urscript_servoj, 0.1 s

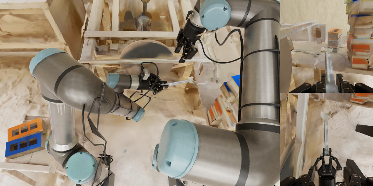R joints 76 -99 85 -72 -79 -114, 429 -169 401, -4 21 -98, -99 -17 1, 60. L joints 50 -67 132 -217 -126 -163, 422 -131 189, 17 -91 -38, -98 -18 0, 25. Camera -106 14 937, 54 -1 -84, -1 -100 0
servoj([1.3206, -1.7196, 1.4900, -1.2514, -1.3769, -1.9984]) # right
rq_move(80) # right
servoj([0.8787, -1.1759, 2.3048, -3.7906, -2.2040, -2.8371]) # left
rq_move(184) # left

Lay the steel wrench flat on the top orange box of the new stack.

rq_move(79) # right
servoj([0.9353, -1.4381, 2.2903, -3.4813, -2.2637, -2.7878]) # left
rq_move(225) # left
